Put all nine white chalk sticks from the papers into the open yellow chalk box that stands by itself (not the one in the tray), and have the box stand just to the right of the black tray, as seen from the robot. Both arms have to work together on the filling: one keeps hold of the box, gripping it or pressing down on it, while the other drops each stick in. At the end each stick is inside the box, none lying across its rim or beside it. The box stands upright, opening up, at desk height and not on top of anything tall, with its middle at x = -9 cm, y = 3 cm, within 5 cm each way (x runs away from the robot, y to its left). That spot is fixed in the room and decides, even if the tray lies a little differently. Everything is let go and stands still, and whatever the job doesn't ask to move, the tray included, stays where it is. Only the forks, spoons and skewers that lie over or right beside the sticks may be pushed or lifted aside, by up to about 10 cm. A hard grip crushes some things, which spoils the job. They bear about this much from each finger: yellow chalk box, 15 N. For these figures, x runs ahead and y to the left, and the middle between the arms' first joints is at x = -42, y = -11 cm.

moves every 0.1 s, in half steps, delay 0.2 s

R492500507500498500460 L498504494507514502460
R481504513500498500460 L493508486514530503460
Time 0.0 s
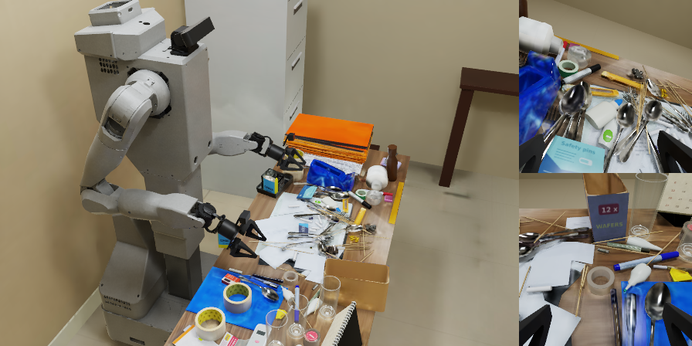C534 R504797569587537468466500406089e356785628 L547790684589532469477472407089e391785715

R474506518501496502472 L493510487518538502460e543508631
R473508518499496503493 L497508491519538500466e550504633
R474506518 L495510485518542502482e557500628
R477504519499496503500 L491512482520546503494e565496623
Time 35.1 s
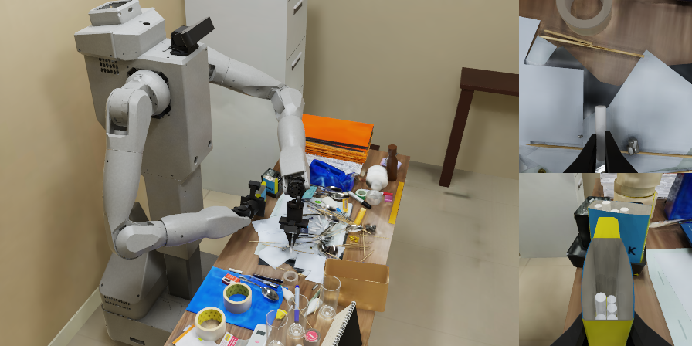C534 R503819667532529590594499467026e393782564 L531814592493593464402501519007e528739718

L488458574498504501500
L485472571
L488486574496504501500
L487496577
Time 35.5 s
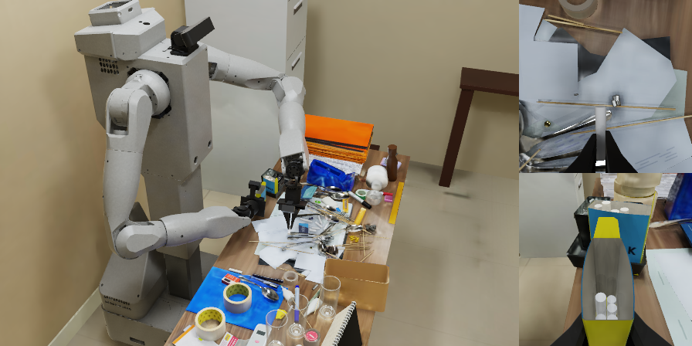C534 R503819667532529590594499467026e393782564 L529803604492592462402501522007e530733732

L486500579498502501500
L486500579498504501500
L483500578
L484502580498502501500
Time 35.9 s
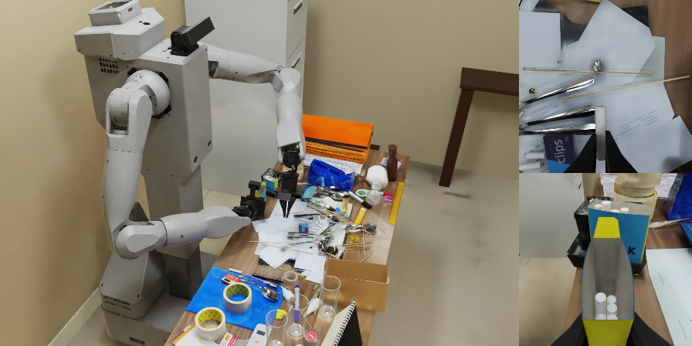C534 R503819667532529590594499467026e393782564 L526802618490591460403500524007e528730746

L492498550
L493498551498502501500
L488500562498504501500
L476498575496506501500e457500577
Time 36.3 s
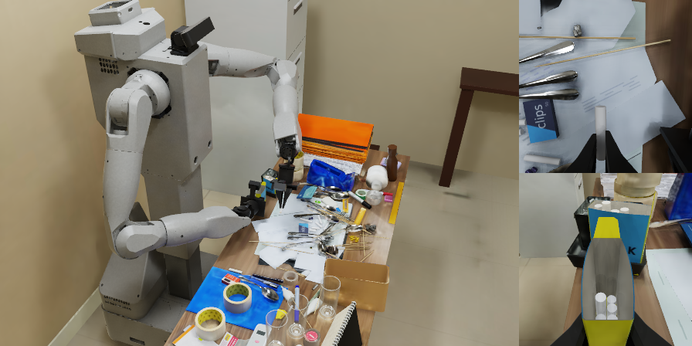C534 R503819667532529590594500467026e393782564 L523802631490591459403500525007e524727760

L492502556e463510558
L493508558
L479510567499502503500
L474498571496506501500
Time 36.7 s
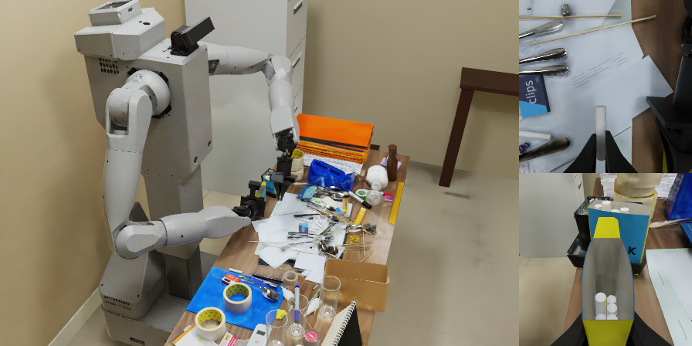C534 R503819667532529590594500467026e393782564 L521802643489590458404501527007e517725772

L492502554e461498552
L495502557e457502552
L482506562498502501500
L466506572498504505500
